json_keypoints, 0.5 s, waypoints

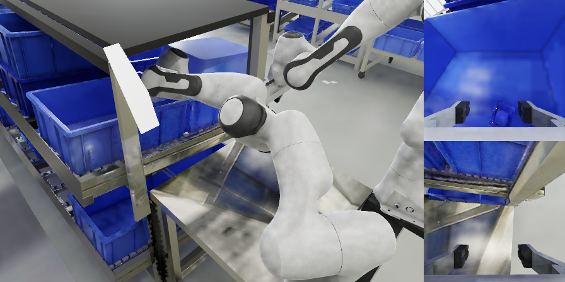R 509 -198 208, 14 2 -99, 8 -100 -1, 66. L 853 183 199, 45 38 -81, 20 -93 -32, 66. Camera -106 695 843, 58 -54 -61, -68 -73 0
{"right": {"points": [492.3, -200.8, 326.6, 505.5, -155.3, 208.2, 512.8, -241.3, 207.4]}, "left": {"points": [798.8, 137.2, 296.1, 861.7, 142.8, 185.5, 844.9, 222.2, 213.2]}}

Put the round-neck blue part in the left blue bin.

{"right": {"points": [492.3, -200.7, 326.6, 505.5, -155.4, 208.1, 512.8, -241.3, 207.5]}, "left": {"points": [755.3, 97.0, 339.3, 850.2, 86.8, 254.9, 830.2, 169.4, 265.9]}}
